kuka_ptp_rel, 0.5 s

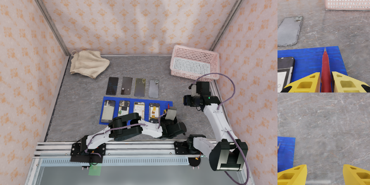R joints -2 60 45 -45 -1 -1, 259 -310 120, 49 0 -87, -1 -100 -1, 45. L joints -78 136 88 3 -65 -44, 223 -187 38, 93 -16 -32, -17 -99 1, 14. Camera -166 27 945, 50 -2 -86, -1 -100 2

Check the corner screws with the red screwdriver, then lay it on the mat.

R: GRIP(46.3)
L: PTP_REL {A1 0.07, A2 1.42, A3 0.08, A4 -0.29, A5 0.25, A6 -0.52}
L: GRIP(0.0)
